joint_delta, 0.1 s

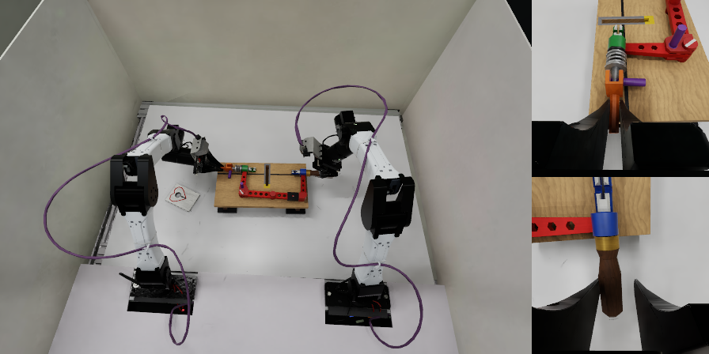R joints 8 118 99 -66 -29 -78, 398 -196 100, 2 50 -86, 100 -4 0, 40. L joints 2 123 89 -61 75 98, 397 164 97, 0 -97 -25, -100 0 -1, 10. Camera -108 -23 984, 47 2 -88, 5 -100 0

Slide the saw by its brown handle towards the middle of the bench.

R505500466526483490499 L500500500500500500490
